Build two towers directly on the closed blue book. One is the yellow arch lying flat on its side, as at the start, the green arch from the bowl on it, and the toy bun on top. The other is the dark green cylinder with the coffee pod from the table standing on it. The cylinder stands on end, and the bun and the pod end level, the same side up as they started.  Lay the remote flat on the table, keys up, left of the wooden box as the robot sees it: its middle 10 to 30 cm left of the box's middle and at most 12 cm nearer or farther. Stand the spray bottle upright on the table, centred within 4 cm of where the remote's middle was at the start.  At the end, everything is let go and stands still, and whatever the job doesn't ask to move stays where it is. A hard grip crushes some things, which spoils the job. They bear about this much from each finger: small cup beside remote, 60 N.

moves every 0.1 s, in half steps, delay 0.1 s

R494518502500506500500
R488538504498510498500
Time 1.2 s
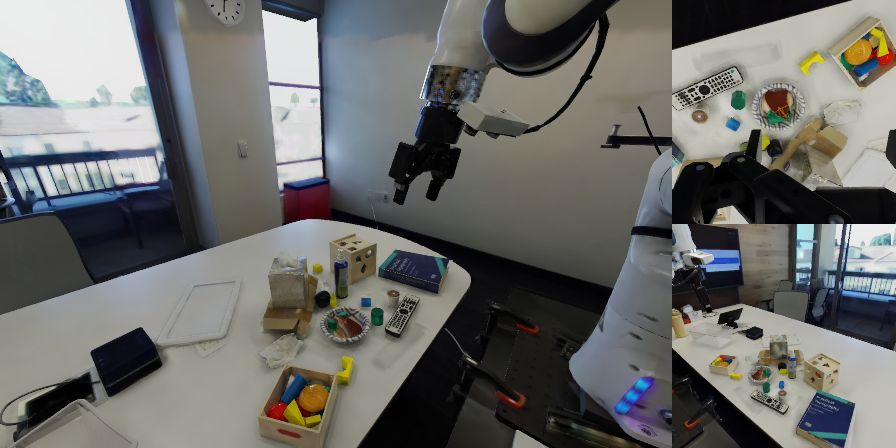C521 R537540372482598508418489444088e646449301

R472580510496522496495
R458616514494532494495
R446652518492542494492
R438674520490548492495
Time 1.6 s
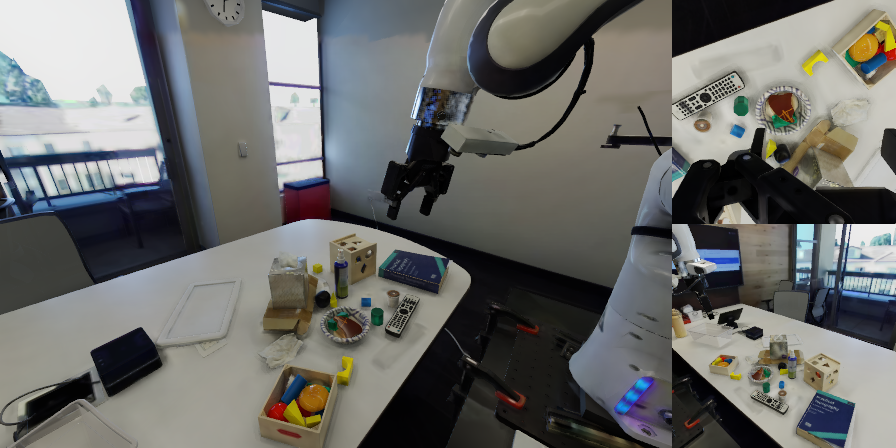C521 R533552373484598510412490454081e635445307

R434684522488550492492
R430688522486552492495
R424688524486552492492
R416686524484552492500
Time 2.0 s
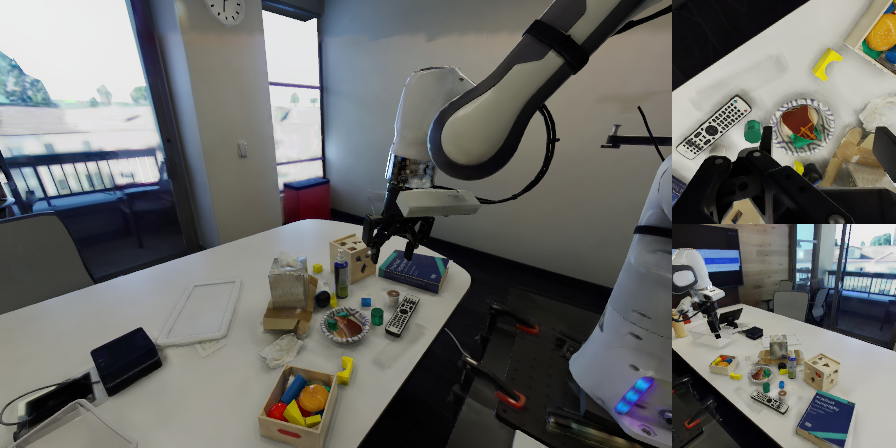C521 R527578376491599510403493477071e611441325

R412688522484552494493
R410692522482552496500
R412694526484552496493
R418694528486552494495
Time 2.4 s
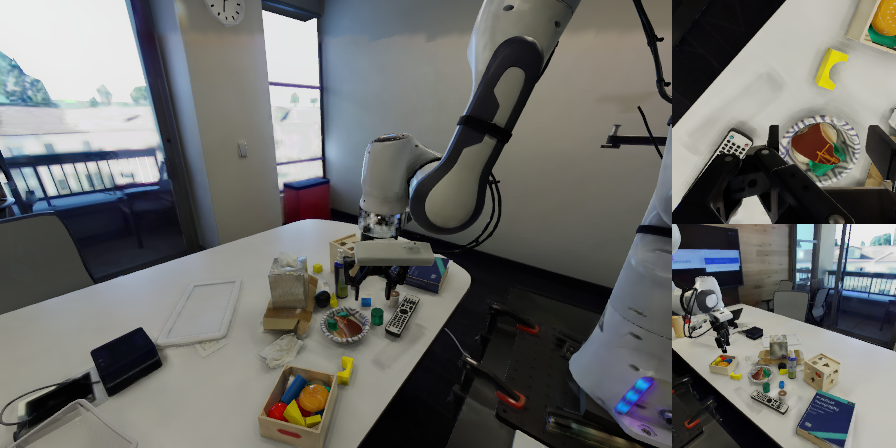C521 R518603378495600505400495502063e587449350

R426680524490548492493
R434662522494542492500
R448638520498530496500
R458620520500518498500
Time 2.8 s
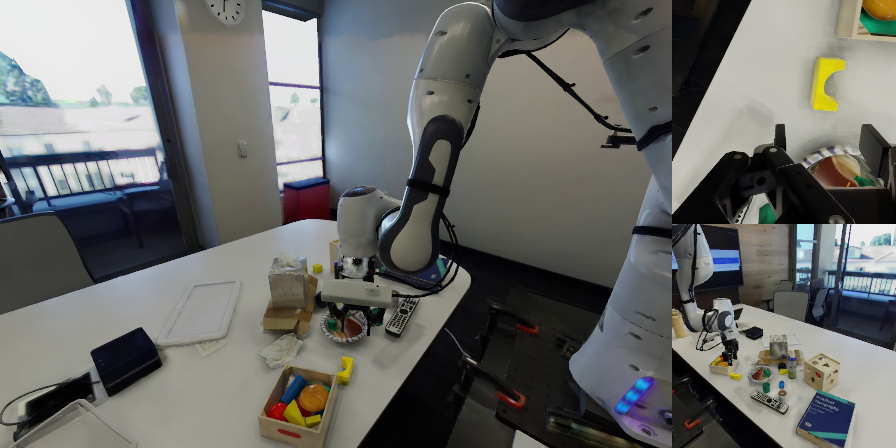C521 R510627379500600499403500523056e569466364

R472606518502510500500
R480596516502506500500
R484576514
R486560512
